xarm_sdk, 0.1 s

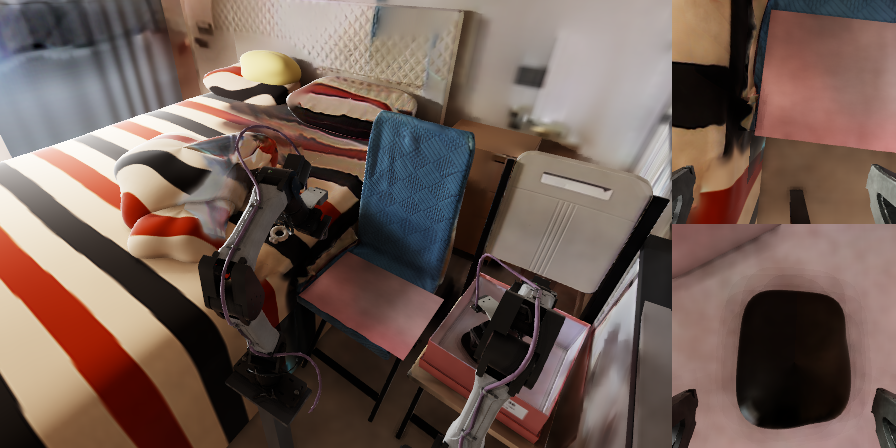R 367 -225 90, 15 29 -94, 83 -55 -3, 90. L 275 281 320, 49 2 -87, 3 -100 -1, 90. Camera -329 -175 911, 68 42 -60, 52 -85 0
right.set_servo_cartesian([366.7, -224.9, 90.5, -178.0, -19.0, 55.8])
right.set_gripper_position(850)
left.set_servo_cartesian([275.5, 280.9, 319.6, -179.4, -29.2, 1.3])
left.set_gripper_position(850)

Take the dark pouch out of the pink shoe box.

right.set_servo_cartesian([373.6, -220.3, 62.4, -178.7, -19.2, 55.5])
